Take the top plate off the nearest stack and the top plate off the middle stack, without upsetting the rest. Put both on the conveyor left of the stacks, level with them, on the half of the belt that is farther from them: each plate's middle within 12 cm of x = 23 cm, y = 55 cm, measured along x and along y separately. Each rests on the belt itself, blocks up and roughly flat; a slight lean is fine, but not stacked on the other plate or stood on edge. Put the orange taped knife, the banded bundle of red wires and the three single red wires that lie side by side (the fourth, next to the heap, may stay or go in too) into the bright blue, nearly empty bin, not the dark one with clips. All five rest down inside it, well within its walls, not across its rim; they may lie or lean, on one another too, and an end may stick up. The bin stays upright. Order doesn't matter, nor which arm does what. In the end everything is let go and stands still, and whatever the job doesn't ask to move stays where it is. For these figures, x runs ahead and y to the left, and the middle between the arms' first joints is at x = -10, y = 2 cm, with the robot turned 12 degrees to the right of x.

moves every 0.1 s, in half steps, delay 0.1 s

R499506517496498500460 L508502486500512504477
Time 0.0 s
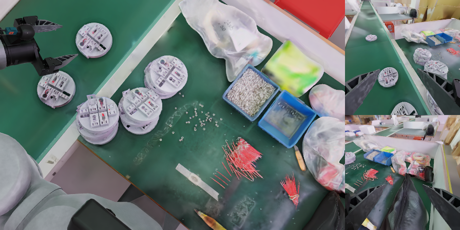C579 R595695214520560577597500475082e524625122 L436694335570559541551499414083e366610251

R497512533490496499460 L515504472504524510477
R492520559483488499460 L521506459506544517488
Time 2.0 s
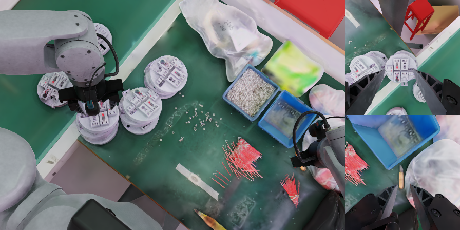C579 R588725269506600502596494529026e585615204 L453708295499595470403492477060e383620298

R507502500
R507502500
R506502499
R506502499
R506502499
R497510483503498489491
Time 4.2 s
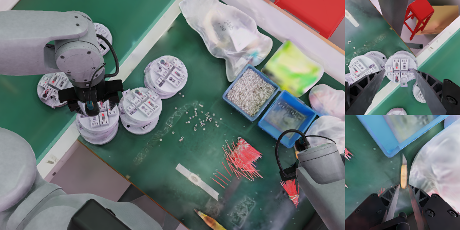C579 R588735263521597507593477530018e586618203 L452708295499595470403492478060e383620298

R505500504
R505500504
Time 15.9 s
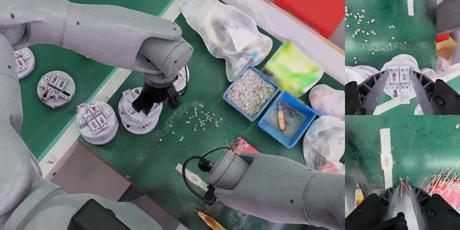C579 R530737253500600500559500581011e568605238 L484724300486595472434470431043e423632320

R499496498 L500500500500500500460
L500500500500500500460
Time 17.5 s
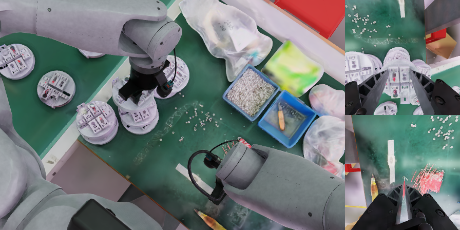C579 R533720256499600499558502581001e568590231 L476709306488596474432473432043e412622318

R583476581e503492489 L399508581511498495490
R586490583e506510501 L397514580511496495490
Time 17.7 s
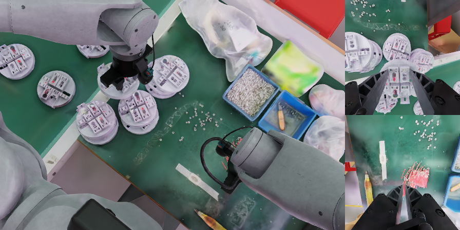C579 R540716263499600499558501581001e568587229 L466709314489597478431477431043e403619314

R584498582 L397514580512496493490
R583502581 L395514581512496493490
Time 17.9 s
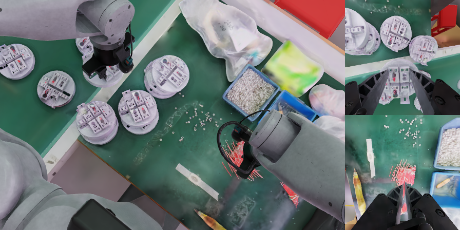C579 R549715271499600500558501581001e568588229 L456711322491598482431481430043e395619309

R584502580 L395516581512496493490
R583504578 L396516583513496494490
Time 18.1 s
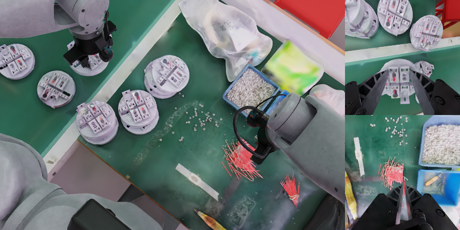C579 R557715279499600500559501581001e568590231 L445712331494599486430486430043e388620304

R582506576 L395516581511496495490
R567522562 L397520580510496494490
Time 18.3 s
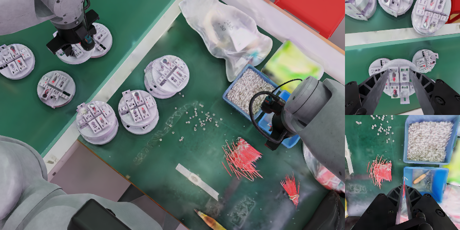C579 R565715287499600500559501581001e567593235 L435714339497600491430491429043e384620299

R552538550 L394526579511496495490
R527560525 L400544571510496496490
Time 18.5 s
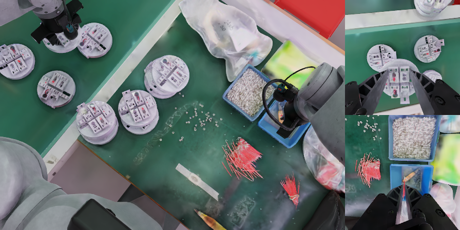C579 R573718295499600501559500581001e566599239 L423717350500600496430497429043e381620296

R512572512 L411560565508496498490
R500566500e505560511 L437564539
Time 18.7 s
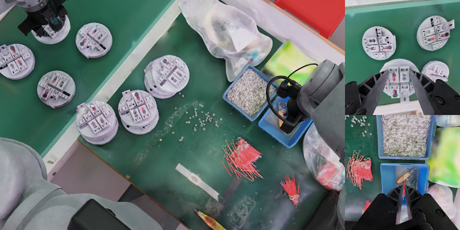C579 R575723296500600501559499581001e566604241 L416721356502600499430501428043e382620297

R499554498e504548507 L467560518
R497536499 L489546505
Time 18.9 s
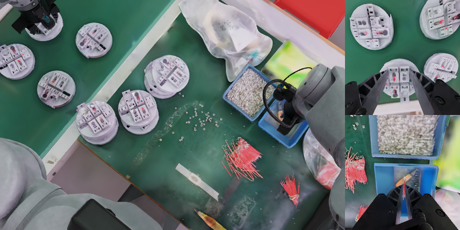C579 R575729296500600500559500581001e566609242 L410728359502600500431501428043e384621299

R500526500 L494532499
R499514503 L499516498
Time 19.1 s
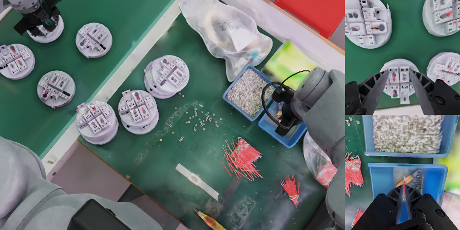C579 R575732296500600500559500581001e566612242 L410732360501600500431501428043e386621301

R498506501 L499506498
hold
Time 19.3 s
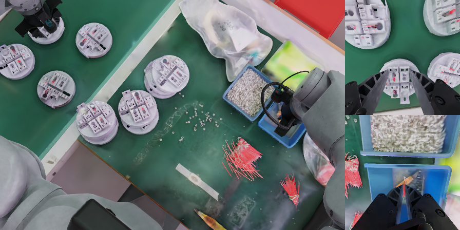C579 R575733296500600500559500581001e566613242 L409733359501600500431500428043e387622302

hold
hold
R498502501500498500540 L500500500500500500517
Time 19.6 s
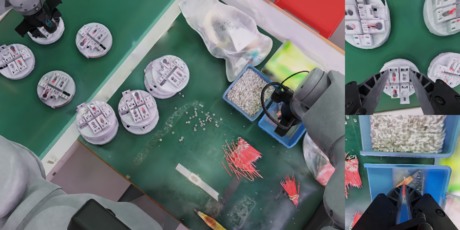C579 R575733296500600500559500581001e566613242 L409733359501600500431500428043e387622302

R499500503500500500540 L500500500500500500517
R500500500500500500537 L500498500502500499514
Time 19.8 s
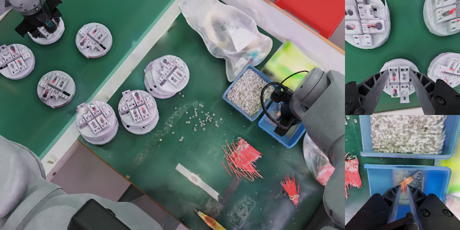C579 R575733296500600500559500581021e566613242 L409733359501600500431500428051e387622302

R500500500500500500518
R500500500500500500506
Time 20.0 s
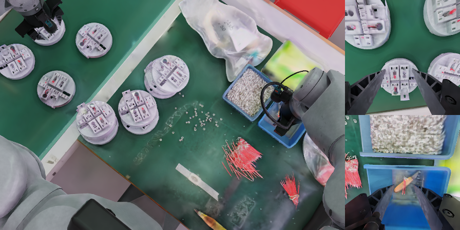C579 R575733296500600500559500581045e566613243 L409733359501600500431501428059e386622302

hold
hold
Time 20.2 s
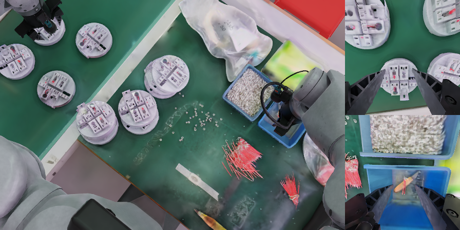C579 R575733296500600500559500581048e566613242 L409733359501600500431501428059e386622302

hold
R500478500 L500486500
R500454500 L500472500
R505426497500504500500 L502452503
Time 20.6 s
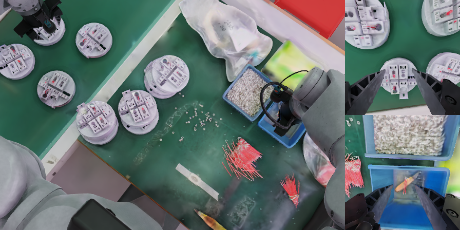C579 R574731296500600500558500581048e566611242 L409732359501600500431500428059e385621301

R505414492500506500500 L504438502
R508428464502514499500 L507424503
